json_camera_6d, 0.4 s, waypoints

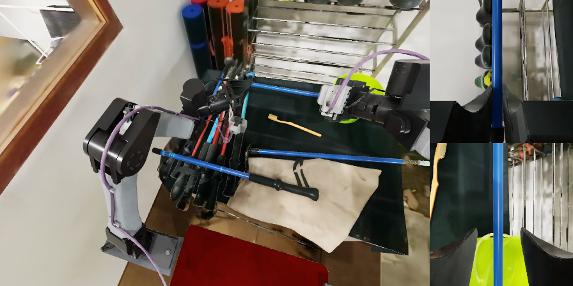R 319 -128 565, -48 -37 79, 14 -93 -35, 50. L 110 -183 633, 96 -28 0, 12 43 90, 10. Camera 644, -13 -43 -89
{"right": {"position": [0.319, -0.128, 0.565], "rotation": [-0.864, 0.062, -0.499, 0.137, -0.926, -0.351], "gripper": 0.050}, "left": {"position": [0.110, -0.183, 0.633], "rotation": [0.251, 0.861, -0.444, 0.121, 0.427, 0.896], "gripper": 0.010}}

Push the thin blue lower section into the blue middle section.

{"right": {"position": [0.305, -0.116, 0.537], "rotation": [-0.866, 0.062, -0.497, 0.136, -0.926, -0.353], "gripper": 0.040}, "left": {"position": [0.096, -0.187, 0.635], "rotation": [0.250, 0.861, -0.444, 0.124, 0.426, 0.896], "gripper": 0.000}}
